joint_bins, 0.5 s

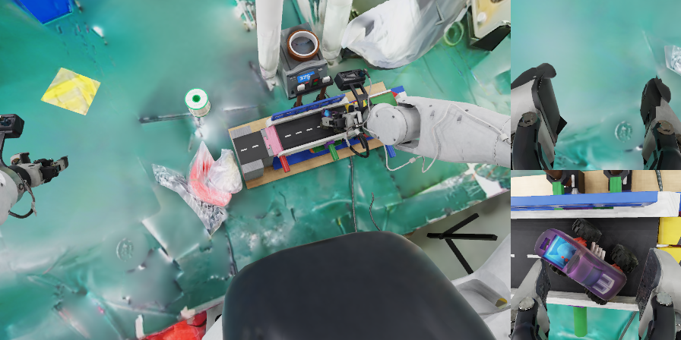R joints 38 -42 -69 -101 48 9 8, 477 -275 135, 47 27 -84, 7 -96 -26, 78. L joints -57 -18 62 -98 -15 5 -43, 488 421 283, 49 -9 -87, -17 -99 1, 66. Camera 193 25 1044, 21 -5 -98, -25 -97 0

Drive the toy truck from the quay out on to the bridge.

128 128 128 128 128 128 128 163 128 128 128 128 128 128 128 140
